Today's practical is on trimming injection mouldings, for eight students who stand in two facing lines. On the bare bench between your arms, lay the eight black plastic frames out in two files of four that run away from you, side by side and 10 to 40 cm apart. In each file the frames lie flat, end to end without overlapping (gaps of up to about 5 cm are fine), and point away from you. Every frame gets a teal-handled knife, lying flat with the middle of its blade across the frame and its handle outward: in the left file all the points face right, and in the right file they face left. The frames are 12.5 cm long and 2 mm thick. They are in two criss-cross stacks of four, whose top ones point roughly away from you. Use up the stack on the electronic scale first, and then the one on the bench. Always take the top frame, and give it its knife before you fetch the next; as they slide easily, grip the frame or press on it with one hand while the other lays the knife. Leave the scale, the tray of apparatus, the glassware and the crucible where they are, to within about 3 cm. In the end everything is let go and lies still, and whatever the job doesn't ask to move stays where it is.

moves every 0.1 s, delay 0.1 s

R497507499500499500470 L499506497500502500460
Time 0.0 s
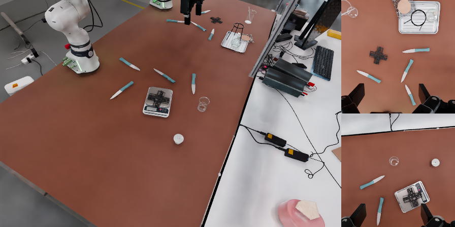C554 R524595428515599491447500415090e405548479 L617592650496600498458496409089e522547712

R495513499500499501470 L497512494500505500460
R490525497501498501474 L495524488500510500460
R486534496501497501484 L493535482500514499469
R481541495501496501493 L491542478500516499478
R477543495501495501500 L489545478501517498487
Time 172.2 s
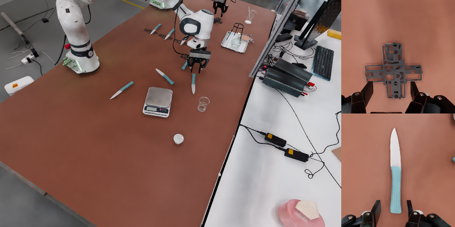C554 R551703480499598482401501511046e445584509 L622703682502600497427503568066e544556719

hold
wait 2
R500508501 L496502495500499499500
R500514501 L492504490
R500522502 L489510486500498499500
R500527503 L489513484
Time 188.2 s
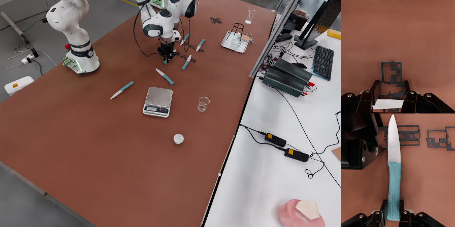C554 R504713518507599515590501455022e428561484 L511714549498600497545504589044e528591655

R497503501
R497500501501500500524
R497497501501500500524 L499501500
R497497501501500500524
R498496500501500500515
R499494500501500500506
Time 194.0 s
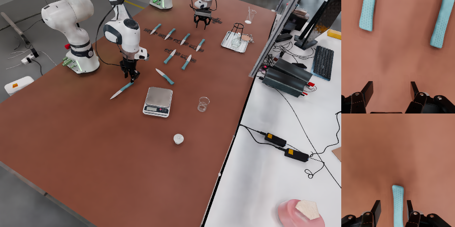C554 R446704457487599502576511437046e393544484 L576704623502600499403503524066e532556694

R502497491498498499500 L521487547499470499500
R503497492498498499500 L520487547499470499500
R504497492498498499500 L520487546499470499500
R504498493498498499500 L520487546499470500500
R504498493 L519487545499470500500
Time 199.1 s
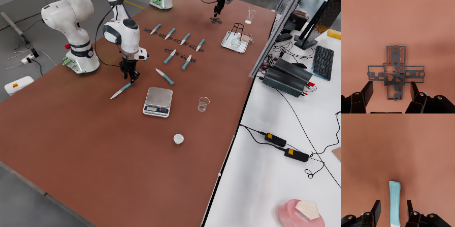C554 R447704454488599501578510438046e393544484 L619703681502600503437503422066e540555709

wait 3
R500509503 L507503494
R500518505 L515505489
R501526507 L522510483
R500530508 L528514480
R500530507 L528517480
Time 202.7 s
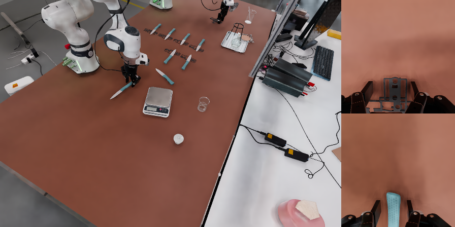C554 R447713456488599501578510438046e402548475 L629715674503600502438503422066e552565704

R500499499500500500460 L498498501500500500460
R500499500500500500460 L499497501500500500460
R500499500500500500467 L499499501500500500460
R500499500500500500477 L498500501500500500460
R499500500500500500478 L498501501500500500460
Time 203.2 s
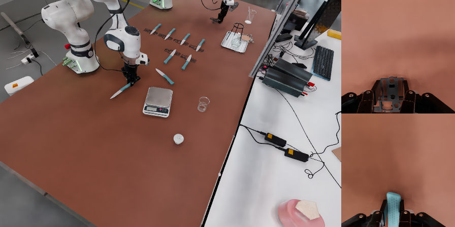C554 R448713456488599501578510438022e402548475 L629714674502600502438503422041e552565704

R499500500500500500478 L499501501500500500460
L499501501500500500460
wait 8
R499496500 L499497501
R500492500 L499493501
R500482501 L498483500
R500473502 L498473498
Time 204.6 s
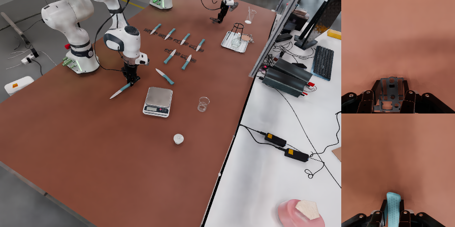C554 R448712456489599501577509437022e401547476 L628714674502600503438503422041e551564704

R501469504500506501490 L489466491500507500490
R502468506500513501490 L480463484500513500490
R504472509500520501490 L468468476499519500490
R505477513500524501490 L460475471499523500490
R508482516500527501490 L456482469499524500490
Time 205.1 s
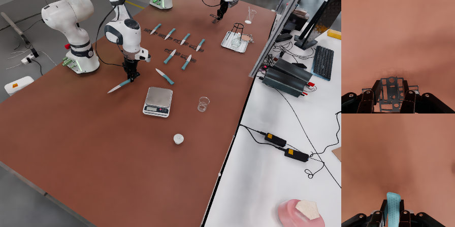C554 R449703457489599502567509427022e393544484 L624705671503600502429504429041e545559705

R510486519500528501490 L456487469500525500490
R512489520500528501490 L459491469499525500490
R514491521501529501490 L461493469499525499490
R516493521501529501490 L463494468498525498490
R517495522501529501490 L463494468498524498490
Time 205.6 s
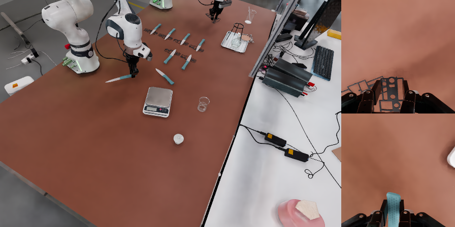C554 R452699462491599505538508408022e389543489 L607703661501600503411502454041e537554705

R518497522501529501490 L463493467498524498490
R518498523502529501490 L464493467498525498490
R518499523502529501490 L464492467497525498490
R518500523502529501490 L464492467497525498490
R518501524502529501490 L464493467497525498490
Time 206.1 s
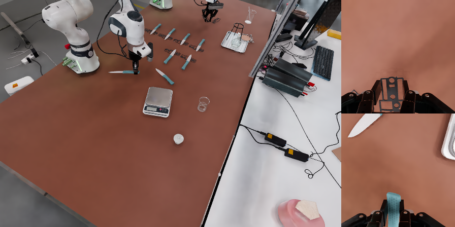C554 R456698468494599508503508400022e390543490 L592703651502600502402502482041e532552704

R518503524502529501490 L464493466497525498490
R518504525502529501490 L464493466497524498490
R517505525501530500490 L465493465498524498490
R517506526501530500490 L465493465498524498490
R515507527502530500490 L465492464497525499490
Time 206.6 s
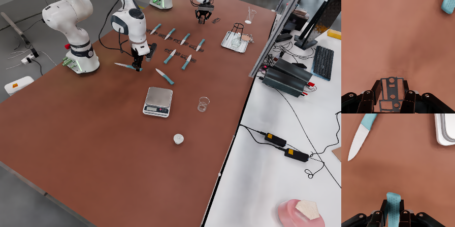C554 R460698475497599510468508406022e390544492 L577703641502600501401502511041e527551702

R513509528502529500490 L464492464497525499490
R511509527502529500490 L464492464497525499490
R508510527502529501490 L464493464497524499490
R507510528502530501490 L464493463497524499490
R506510528501530501490 L464493463497525499490
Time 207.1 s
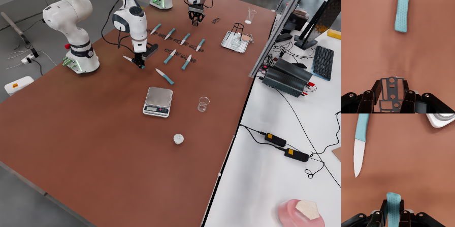C554 R464699483501599511436509423022e391544493 L562703631501600500409501540041e524550700

R506510528501530500490 L464494462497525499490
R505510528501529500490 L463494462497525499490
R504510528502529500490 L463495461497524499490
R503510528502529500490 L462496460497524500490
R503510529502530501490 L462496458497524501490
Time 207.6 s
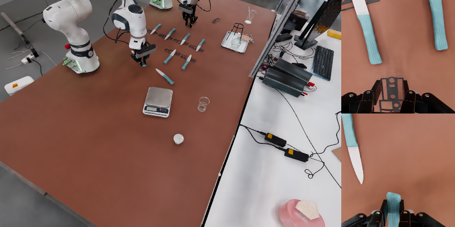C554 R465700491505599509413509451022e392544494 L547702622502600499425502566041e521550697

R502510529502530501490 L462497456497524501490
R502510530502530501490 L462498455497524501490
R501510529502529501490 L462498454498525501490
R501510529502529501490 L461499454498525502490
R500510529501528501490 L461499454499524502490
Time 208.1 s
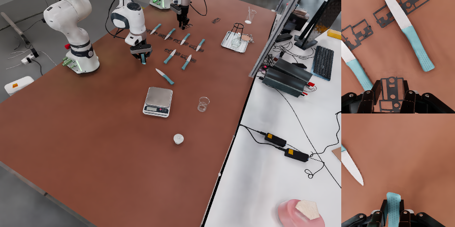C554 R465702499509599507401510486022e393544496 L533701613502600497448504585041e520551694

R500510529501528500490 L460499455500524502490
R499510530502529500490 L460498455500524502490
R499510530502529500490 L459498455500524502490
R499510530503528501490 L459498455500524502490
R499510530503528501490 L459498455500524502490
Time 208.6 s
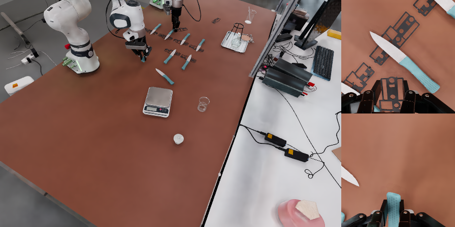C554 R465703507511599502403511521022e395545496 L518701602500600497476503597041e520554688

R500509527503523501490 L458499455500524502490
R500509524503518501490 L458499455500524502490
R502508521503511501490 L458500455500524502490
R504507518503506501490 L457500455500524503490
R506506516503503501490 L457502455500524503490
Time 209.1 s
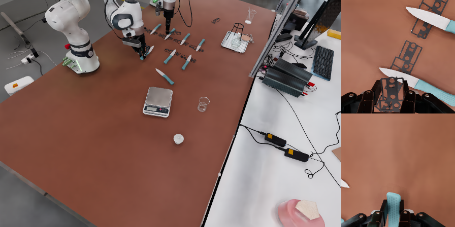C554 R463705513512599500410511543022e396545495 L503701592500600497506503600041e521559681

R506506514503502501490 L457503455500523503490
R506506512 L457505455500523502490
R506506510 L457507456500523502490
R506506509 L459511457501519502490
R506505509 L463512460501514502490
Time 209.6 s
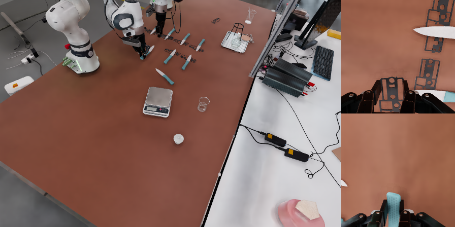C554 R463705514512599500411511545022e398545494 L489703581498600497535503594041e521565672

R506505510 L468513463501509502490
R505505509 L475511468500506502490
R503504507 L481511471500504502490
R502503504 L486510475
L490509477
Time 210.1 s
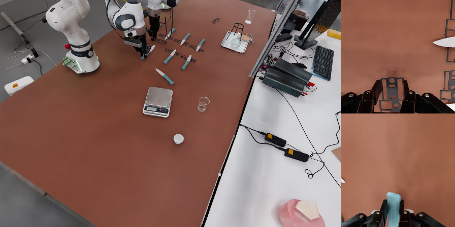C554 R465706516511599502411509545022e400546493 L478707574497600498545503589041e520572664

L491507479
R499498498 L493506481
R499498498 L493505481
R499498498 L493505482
R499498498 L495504483
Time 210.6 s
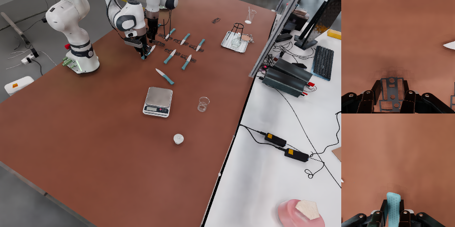C554 R465707517511599503411508546022e402547493 L475709572496600498546503589041e519576661

R499498498 L495504484
R499498498 L496504484
R499498498 L497503485
R499498498 L497502486
R499498498 L498501487
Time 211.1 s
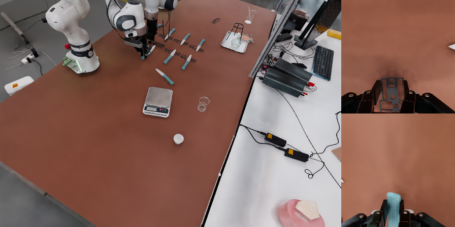C554 R465707517511599503411508546022e402547493 L474710571496600499546503589041e518577660

R499498498 L499501487
R498499498 L499501489
R498499499 L499501492
L499501496
hold
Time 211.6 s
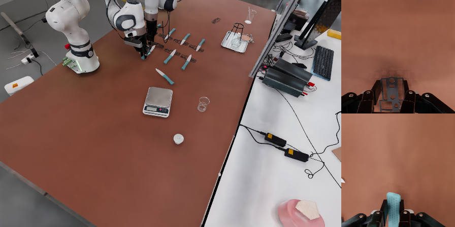C554 R465706516511599502411509545022e401546493 L474710567496600498546503589041e518579659

hold
L500499502
L500499502
L500499502
L500499502
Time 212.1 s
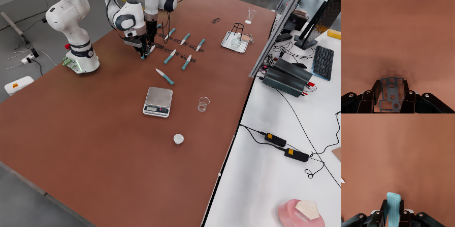C554 R464706516511599502412509546022e401546493 L474711567496600498546503589041e518579658

L500499502
L500499502
L500499502
L500499502
R503502505 L500502502
R506502511 L501506501
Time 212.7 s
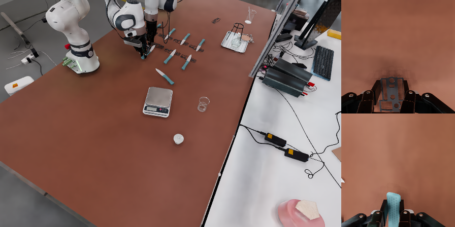C554 R464706517511599502411509545022e401546493 L474711567496600498545503589041e518579658

R511504522 L502508501
R517506531 L501510501
R519510536 L500509501
R519513534 L499508500
R517515529500502503490e531513512 L498507499
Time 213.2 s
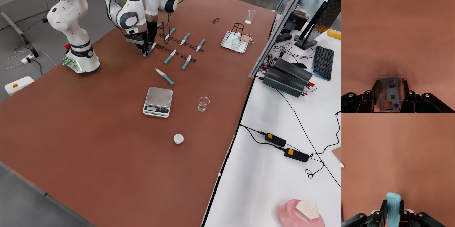C554 R468705525514599503411511543022e403547494 L475712568496600499545502589041e518580658

R513515519499502503490e525511512 L498505498
R510517513499502503490 L498504497
R508518510499502502490 L498504497
R508518507499503502490 L498504497
R508518506499503502490 L498503497
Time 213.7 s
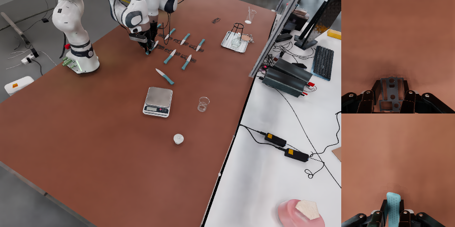C554 R471708532513599503410510543022e408549498 L475713568496600500545502589041e518580658

R507518506499502502490e519511516 L498503496
R507518506e517511518 L499502497
R507517507 L500502498
R506516506 L500502498
R506514502
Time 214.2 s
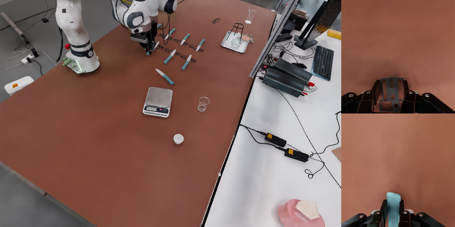C554 R472710535512599502411510544022e411551501 L474713567496600499545503589041e518581657

R506513498
R506511497
R505510498
R505510498
R505510498
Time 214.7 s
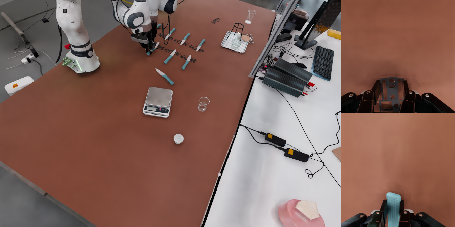C554 R473711535512599502411510545022e412552502 L474713567496600498546503589041e518581657

R504509499
R503507500
R502504500
R501501500
hold
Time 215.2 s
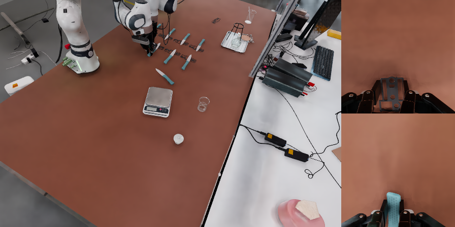C554 R474713535511599502411509545022e414553503 L474713567496600498545503589041e518581657

hold
R498500499
R498500499
R498500499
R498500499
R498500499
R498500499
R498500499
R498498499500500500524
R498496499500500500524 L500501501
R498496499500500500524
R499496499500500500515
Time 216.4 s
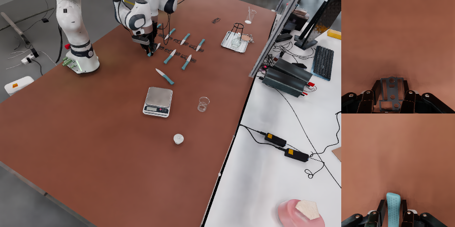C554 R474713535511599502411509545035e415553503 L474713567496600498545503589041e518581657

R499496500500500500506
R499496500
R499496500
R499496500
R499496500
R499496499
R499496499
R500496498
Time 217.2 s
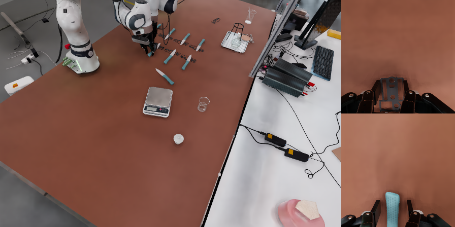C554 R474713535511599502411509544046e414553503 L474713567496600498545503589041e518581657

R500496498
R499497498
R499498498
hold
hold
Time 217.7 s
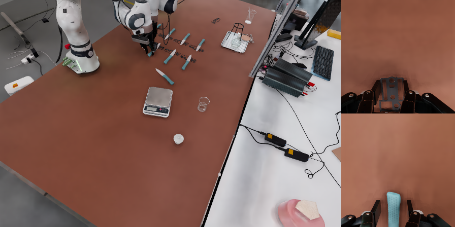C554 R474712535511599502411509545046e414553503 L474713567496600498545503589041e518581657

hold
hold
hold
R500497501 L500497501500500500525
R500493501 L500493501500500500525
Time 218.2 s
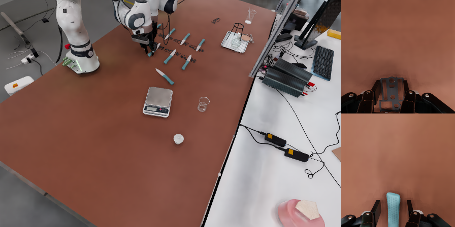C554 R474712535511599502411509545046e412552502 L474713567496600498545503589041e518581657

R502483498 L501483502500500500525
R504475495 L503472503500500500518
R510472482500494500500e473486490 L513464511500497500509
R514473471500489501500e475488488 L522458520501494500500
R518480463501483501500 L533460532501491499500
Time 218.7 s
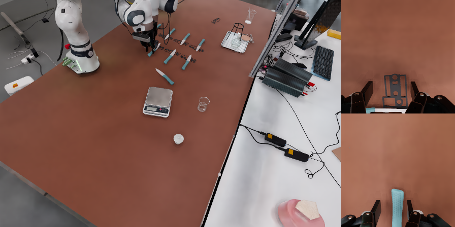C554 R476705532510599503409508541046e408550500 L475710565495600496543505590066e519579659

R521487459501481502500 L539465543502489499500
R522495457501479502500 L541472550502488499500
R524499458501479503500 L540477552502488499500
R527501461501479503500 L539481552502488499500
R530502463501479503500 L538483552501488499500
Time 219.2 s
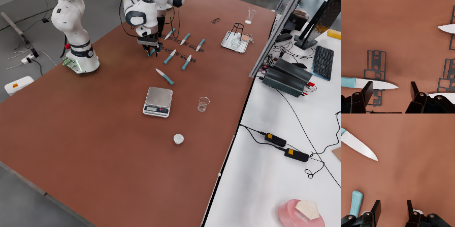C554 R481702516507600505402505520046e405548495 L489705573495600497532505595066e523571667

R531504464501479504500 L537483551501488499500
R532507464501479504500 L538483551501488498500
R533509464501479504500 L538484551501488498500
R534511463501479504500 L538484550501488498500
R534512461500479505500 L538484550501488498500
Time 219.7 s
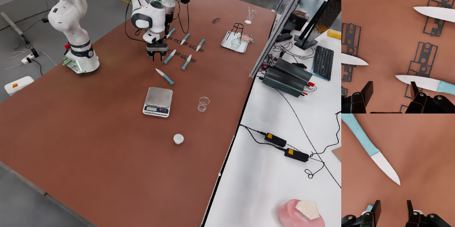C554 R489700501501600506400502493046e408549490 L503705585495600496519504598066e526564676

R534512459499478505500 L538485549501488498500
R535512456499478504500 L538485549501488498500
R535513454498478504500 L538486549501488498500
R534513452498478504500 L538486549501488497500
R534514452498479504500 L538486548501489497500
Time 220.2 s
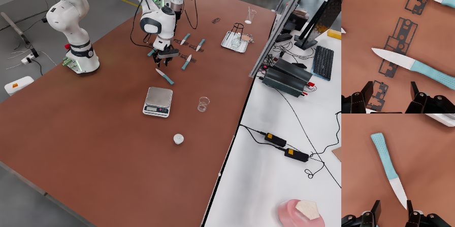C554 R497700487496600506406498467046e415552484 L518704596496600496503504600066e527559684

R532514455498481504500 L538487548501489497500
R530514459497482504500 L539487548501489497500
R527514462497484503500 L539488548501490497500
R524514468497487503500 L539488548501490497500
R520514472497489502500 L539489548501490497500
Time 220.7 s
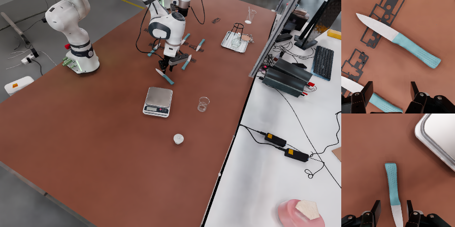C554 R505700473491600504416495446046e421557479 L532704607497600496488504599066e527555692

R517514476497493502500 L539489548501490497500
R515513479498496502500 L539490548501490497500
R513513482498498502500 L539490547501490498500
R512513483498498501500 L538490547502490498500
R510513485 L538490547502490498500
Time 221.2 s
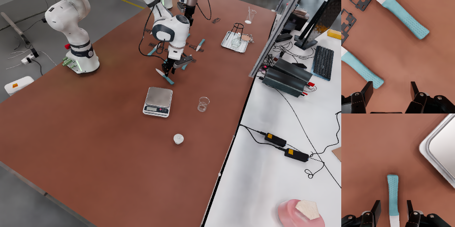C554 R509700469490599503420494440046e424559477 L547703619497600495474504596066e527552698

R508513487497499501500 L537490546502490497500
R507512488497499501500 L536491546501490497500
R507512489497500501500 L535491546501490497500
R507512489 L535491546502490498500
R507512489 L534491546502490498500
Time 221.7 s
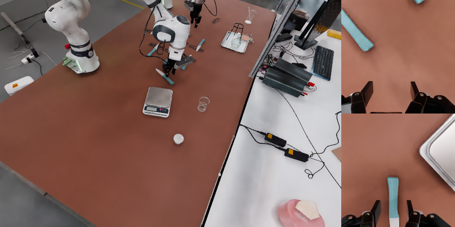C554 R509701468490599503420494440046e424559476 L562703631499600495460504592066e528551702

R506511491 L534490544502490498500
R505509495 L533491544502490499500
R504505499 L533491544502490499500
R502501502 L533491543501490499500
R501498503 L533490541501490499500
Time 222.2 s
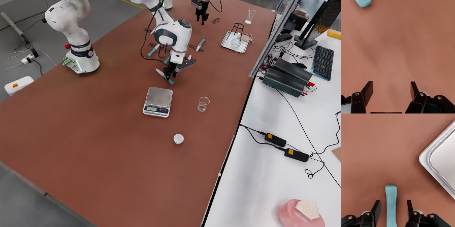C554 R511704465489599501421492439046e427562475 L577703643500600496448504585066e530551706

R499496502 L533490539501490499500
R498497500 L533490538501490499500
R497497499 L533490537501490500500
R497497499 L533491536501490500500
R497497499 L533493536501490501500
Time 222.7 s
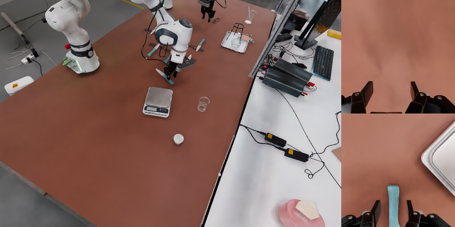C554 R511704465489599501420492440046e428562475 L593702656503600496435505576066e533551710

R497497500 L532495535501490502500
R497497500 L531497535502490502500
R497497500 L531498535502490503500
R497498501 L531499534502490503500
R496499501 L529499532502492503500
